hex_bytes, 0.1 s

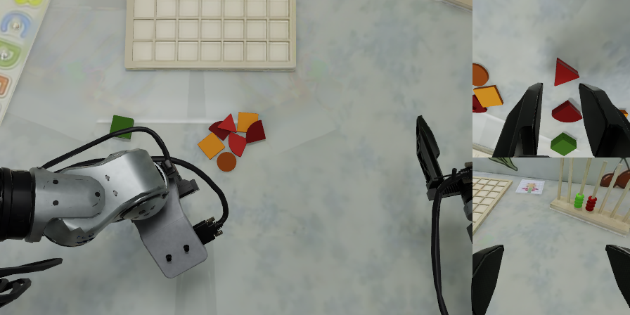R 241 576 117, -16 32 94, 99 1 17, 82. L -91 648 38, 3 100 -1, -88 2 -47, 29. Camera 686, 0 99 13, 100 0 0

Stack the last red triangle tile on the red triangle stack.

8008008008008008000007EB75D7E77FD803731A9F
